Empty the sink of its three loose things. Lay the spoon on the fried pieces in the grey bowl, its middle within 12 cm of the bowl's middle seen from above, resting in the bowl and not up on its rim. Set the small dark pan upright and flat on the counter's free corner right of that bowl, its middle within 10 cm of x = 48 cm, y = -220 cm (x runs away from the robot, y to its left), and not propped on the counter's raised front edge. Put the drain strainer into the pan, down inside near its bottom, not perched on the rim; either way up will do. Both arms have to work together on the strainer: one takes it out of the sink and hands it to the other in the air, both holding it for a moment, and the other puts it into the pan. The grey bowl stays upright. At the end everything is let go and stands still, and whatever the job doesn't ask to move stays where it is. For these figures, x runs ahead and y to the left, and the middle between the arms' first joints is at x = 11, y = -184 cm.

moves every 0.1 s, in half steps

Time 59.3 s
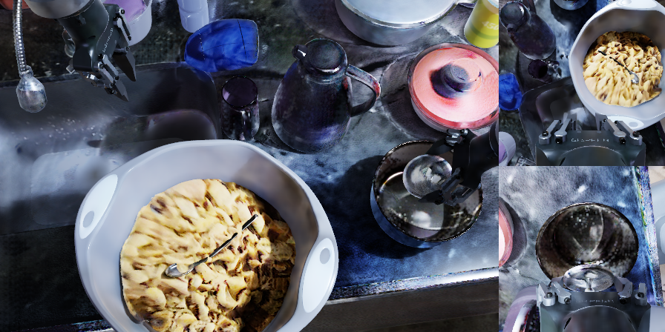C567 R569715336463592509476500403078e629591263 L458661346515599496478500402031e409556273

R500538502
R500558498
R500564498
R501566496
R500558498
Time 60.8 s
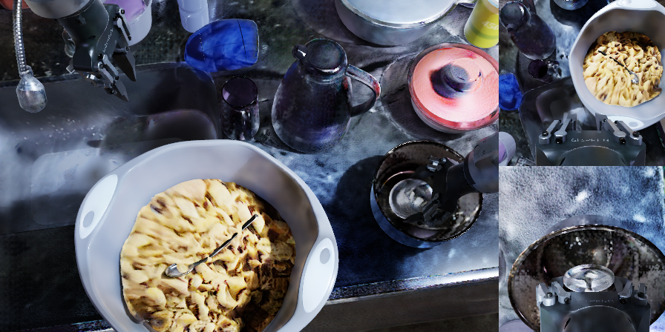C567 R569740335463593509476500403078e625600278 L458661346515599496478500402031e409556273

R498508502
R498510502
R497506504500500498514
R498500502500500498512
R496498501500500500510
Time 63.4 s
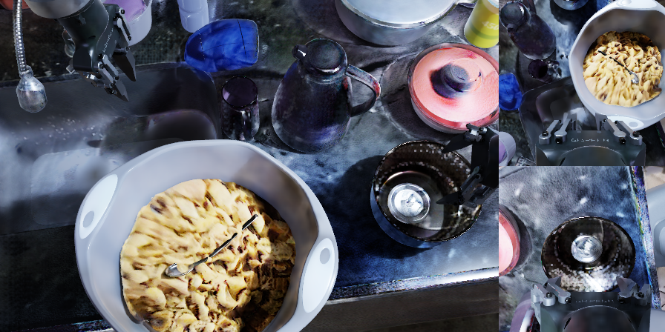C567 R575711335464593510476500403089e631590258 L458661346515599496478500402031e409556273

hold
hold
hold
hold
hold
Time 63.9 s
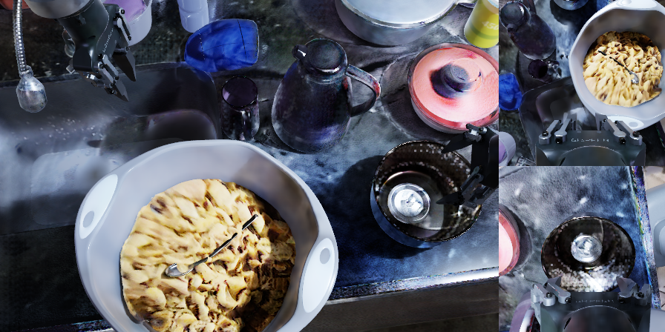C567 R575711335464593509476500403089e631590258 L458661346515599496478500402031e409556273

hold
hold
hold
hold
hold
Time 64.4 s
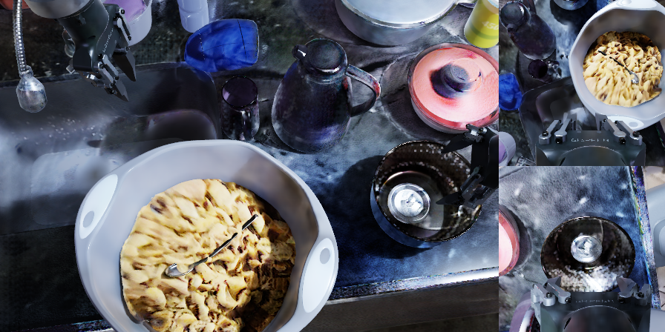C567 R575711334464593509476500403089e631590258 L458661346515599496478500402031e409556273

done
